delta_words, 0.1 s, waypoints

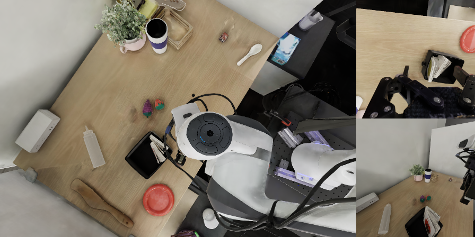R 29 647 -27, -6 99 -9, -46 -10 -88, 88. Camera 902, 0 100 8, 100 0 0

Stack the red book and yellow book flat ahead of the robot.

R left 46 down 14 near 8 tipaway 0
